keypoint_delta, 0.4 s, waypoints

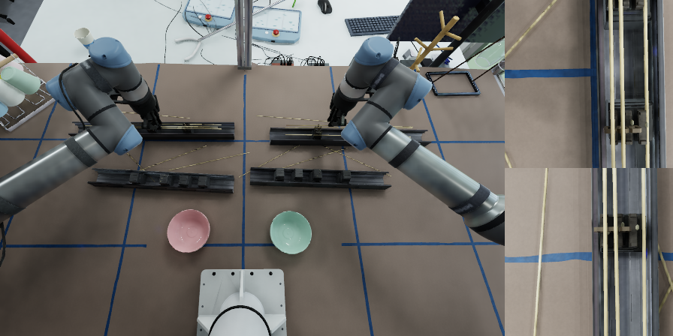R 307 705 463, 0 100 0, -1 0 -100, 19. L -325 706 443, 0 100 0, 0 0 100, 20. Camera 808, 2 93 37, 100 -2 0

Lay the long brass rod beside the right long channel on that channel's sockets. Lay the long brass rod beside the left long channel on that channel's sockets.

R441511574503499500497499500 L389494595504499495497499504
